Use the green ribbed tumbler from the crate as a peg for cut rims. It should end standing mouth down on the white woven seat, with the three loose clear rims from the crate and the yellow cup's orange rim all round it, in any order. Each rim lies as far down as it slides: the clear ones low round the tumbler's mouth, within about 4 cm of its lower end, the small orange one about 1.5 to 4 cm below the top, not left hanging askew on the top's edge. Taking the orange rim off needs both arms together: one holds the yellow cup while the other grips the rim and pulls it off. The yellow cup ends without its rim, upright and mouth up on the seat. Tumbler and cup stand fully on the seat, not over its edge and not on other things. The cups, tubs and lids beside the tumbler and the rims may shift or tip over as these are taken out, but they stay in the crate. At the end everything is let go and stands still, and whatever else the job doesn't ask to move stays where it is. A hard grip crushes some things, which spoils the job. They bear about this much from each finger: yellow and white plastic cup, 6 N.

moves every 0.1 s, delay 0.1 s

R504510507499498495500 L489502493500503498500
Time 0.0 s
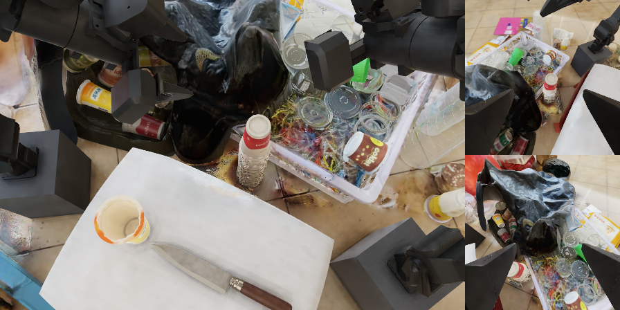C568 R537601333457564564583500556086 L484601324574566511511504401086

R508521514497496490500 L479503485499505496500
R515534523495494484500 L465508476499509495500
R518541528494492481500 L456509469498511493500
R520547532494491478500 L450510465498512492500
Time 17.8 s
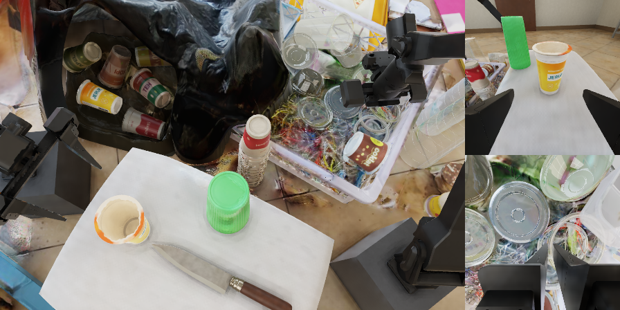C568 R586689352499600509599500511005 L446630286584531457453504412086

R489470490
R494457494
R488445491502496499496
R478443484503492498496
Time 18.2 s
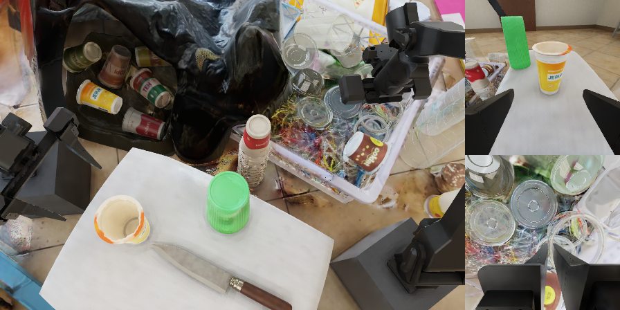C568 R582676348500600509599499511005 L446630286584531457453504412086

R469445479504489498496
R466447477504489498496
R464449475504488498496
R463449474504488497496
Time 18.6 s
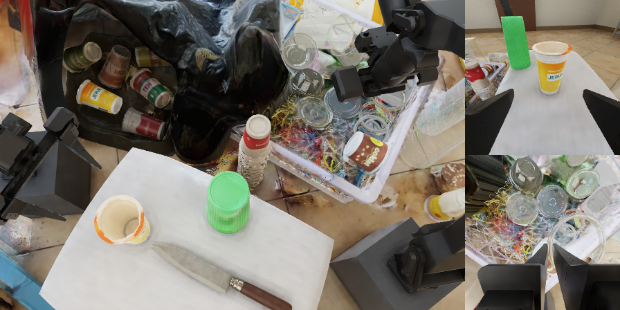C568 R571654340500599515596496526005 L446630286584531457453504412086

R462451474505487498496
R459453475505487499496
R457456474505486499496
R455457474506486500496
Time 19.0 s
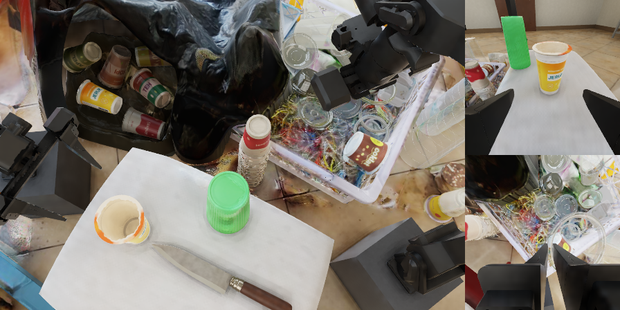C568 R556634330500598521590491543005 L446630286584531457453504412086

R452460473506485501496
R451462472506484501496
R450465472506484501496
R449466473507484501496
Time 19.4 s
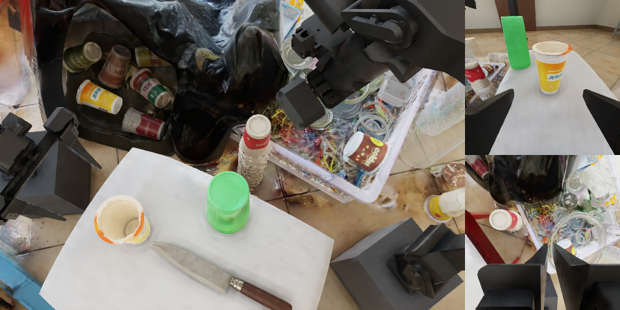C568 R538619319494596529579487560005 L446630286584531457453504412086

R449470469506482501496
R450472464505481501496
R456480455504480500496
R462487447503479500496
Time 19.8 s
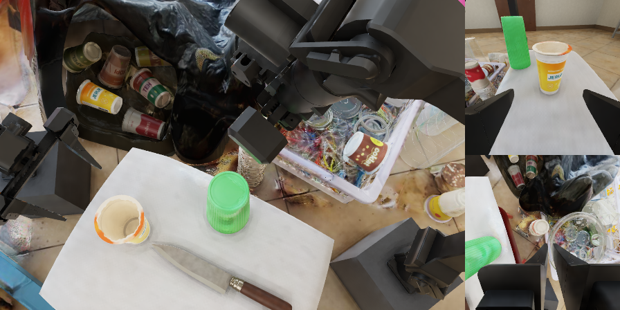C568 R519608307484593533561483577005 L446630286584531457453504412086

R470496441501478499496
R475501438499479498496
R480505442499480497496
R482504447499482497496
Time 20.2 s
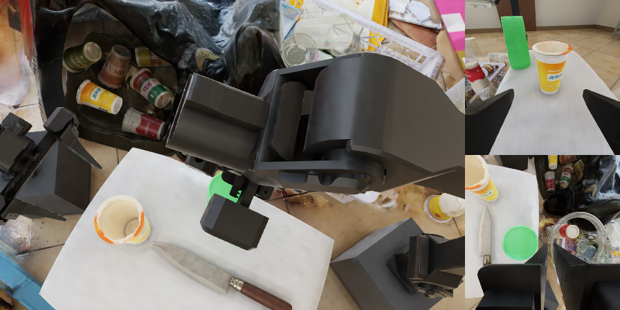C568 R508606284477593529535481592005 L446630286584531457453504412086

R487503462500487498496
R491501473500491499496
R496500488500496500496
R498500496
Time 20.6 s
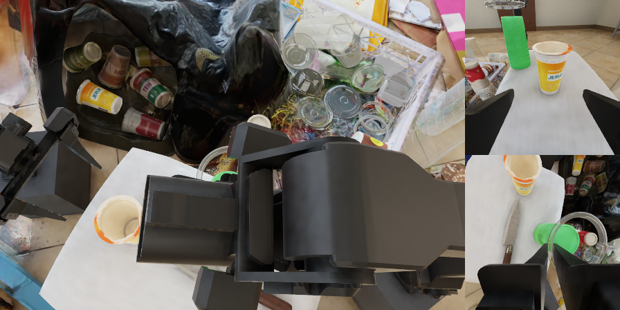C568 R504607271474594524519480596005 L446630286584531457453504412086

hold
hold
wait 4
R497508497500500497496
R496516496499500495496
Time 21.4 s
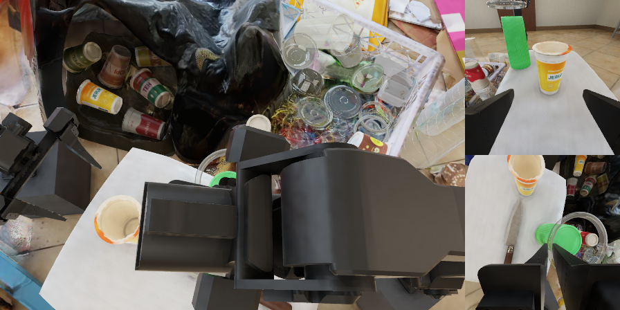C568 R503607270475594524519480596005 L446630286584531457453504412086

R497518497499499496496
R499518500499500497496
R499516501
R499515500500500498496
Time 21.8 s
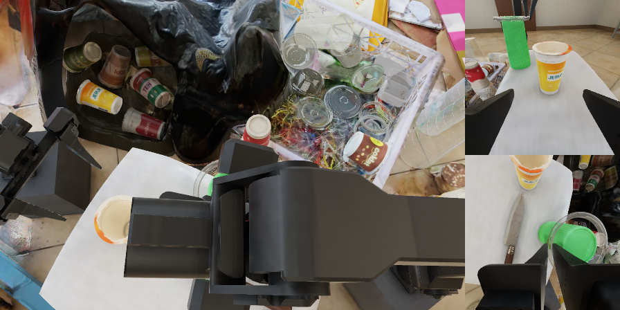C568 R503614269480595523518480596005 L446630286584531457453504412086

R500509498500500498514
R500503497500500499509
R499500498500500500509
R500500499500500500495
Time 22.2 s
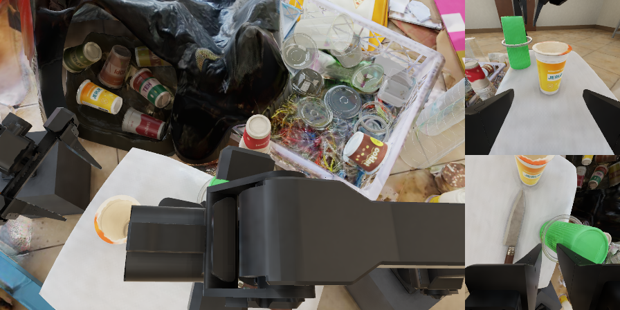C568 R503617268481596523517480597014 L446630286584531457453504412086

hold
hold
hold
hold
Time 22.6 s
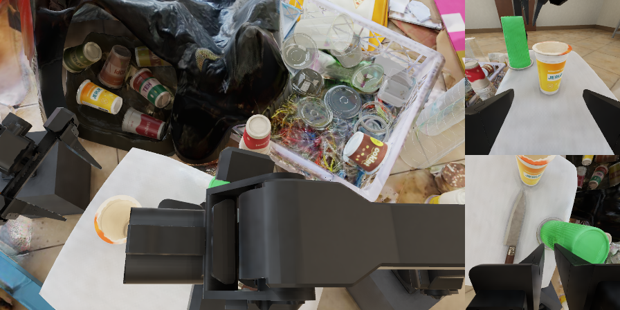C568 R502617268481596523517480597013 L446630286584531457453504412086

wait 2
R503488500501500504500
R506475499501500508500
R509467501500501511500
R511466503499501511500
R515479518496505507500
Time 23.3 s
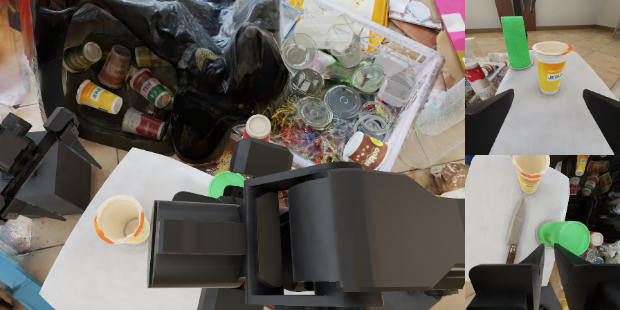C568 R505608269471593524520482596013 L446630286584531457453504412086

R518493529493507503500
R523505541490512500500
R527508548488516500500
R531514549489522500500
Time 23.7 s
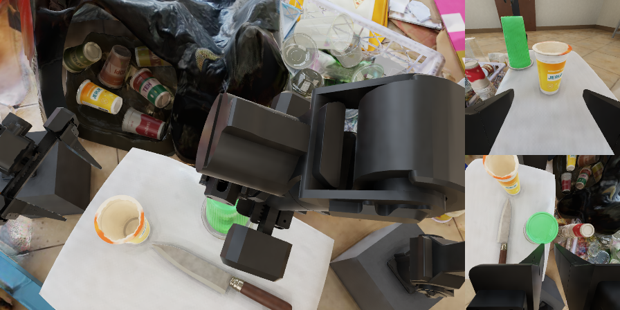C568 R513605281470594518533493594013 L446630286584531457453504412086

R533518546491526499500
R533521539493529498500
R532521535495530499500
R531522532496531498500
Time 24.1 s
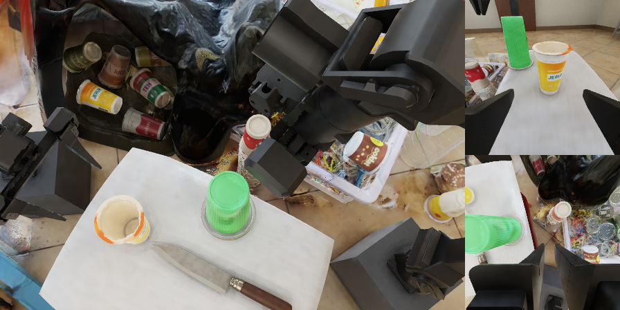C568 R525612297479596516565502576013 L446630286584531457453504412086

R531523532496531498500
R532524533496531498509
R532525533496530499509
R534528532496531499506
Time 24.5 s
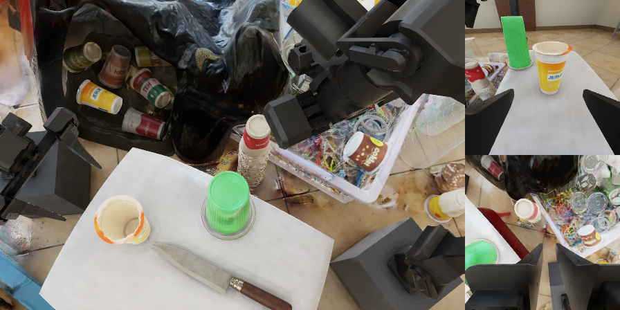C568 R535621309489598519591503541019 L446630286584531457453504412086

R535531531496531499500
R537535531496531499500
R538537531496530499500
R539540529496529500500
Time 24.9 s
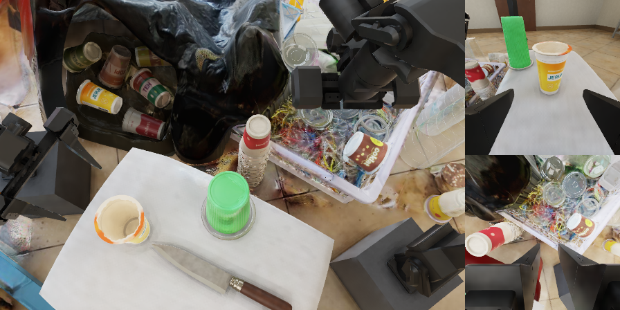C568 R548634322498599516600502499023 L446630286584531457453504412086

R540542528497529500500
R540543525497527500500
R539544524497526500500
R540544523497525500500
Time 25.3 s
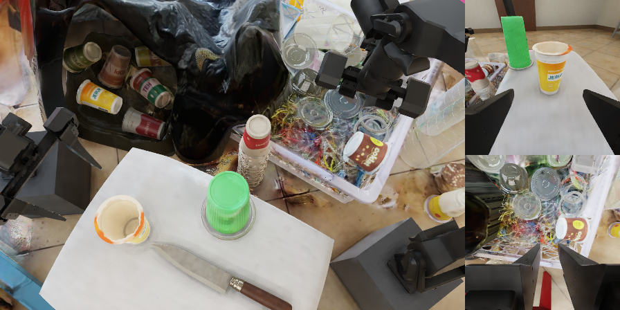C568 R562650333504599510592500461023 L446630286584531457453504412086

R539544522497524500500
R534545521498522500500
R529545521498518500500
R517544516499511501500
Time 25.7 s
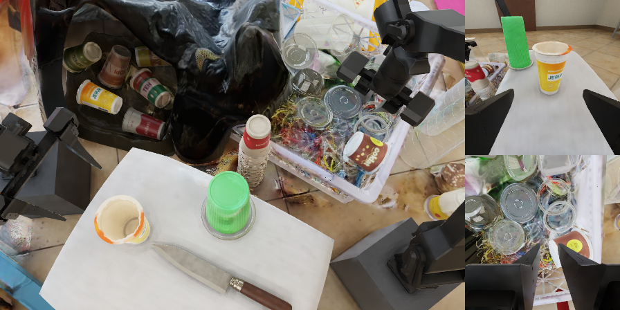C568 R575669342508600504575497434023 L446630286584531457453504412086

R509543513500506500500
R502533509
R500524506
R500512504
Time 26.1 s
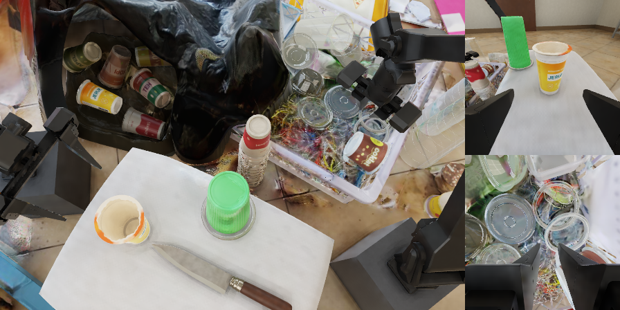C568 R578684347508600503569497428023 L446630286584531457453504412086

R500504502
hold
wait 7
R500511500
R500522500
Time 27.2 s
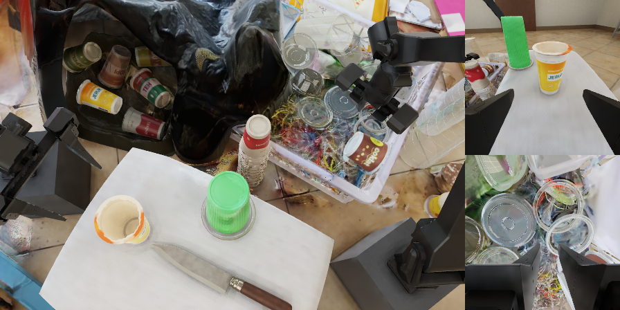C568 R578686348508600503569497428023 L446630286584531457453504412086

R501523498
R501517499
R501509499500500501478
R501504499500500501478
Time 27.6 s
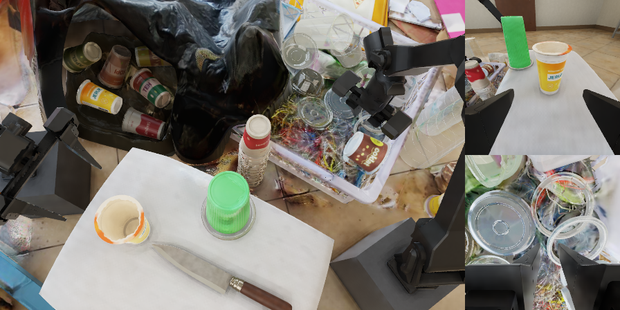C568 R578694347508600504569497428016 L446630286584531457453504412086

R500501500500500500492
hold
hold
hold
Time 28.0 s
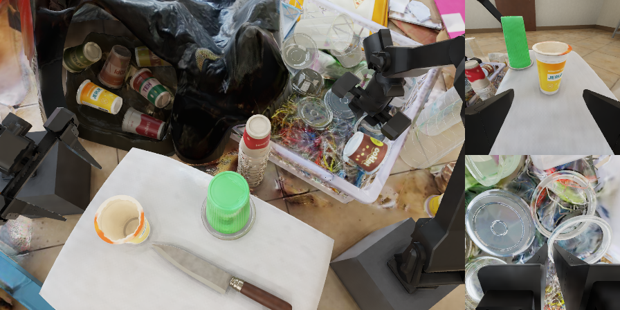C568 R578694347508600504570497428005 L446630286584531457453504412086

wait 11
R499488503
R498474507
R494457509500496500496
R491448507500493499496
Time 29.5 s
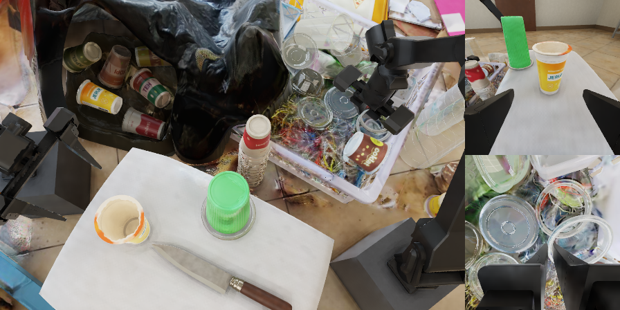C568 R578688349508600504570497428005 L446630286584531457453504412086

R483445498500484497496
R477447489500476496496
R475454482500470495496
R475458480500469495496
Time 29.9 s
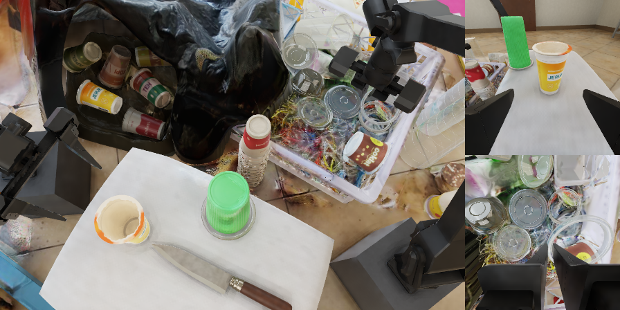C568 R571667347510599506585495448005 L446630286584531457453504412086

R475461479500469495496
R474461478500469495496
R475461479501470495496
R474463479501469495496
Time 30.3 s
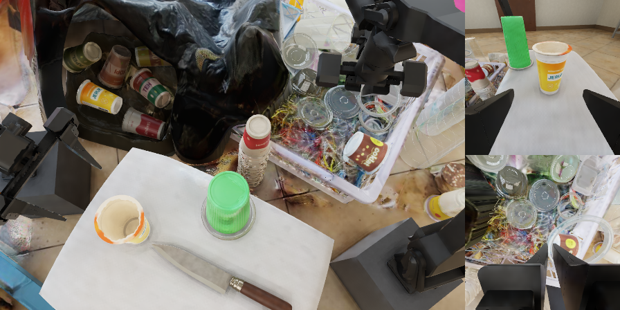C568 R563651338512599512599489488005 L446630286584531457453504412086

R474465479501469495496
R473466479502469496496
R474467479502469496496
R474468480502469495496
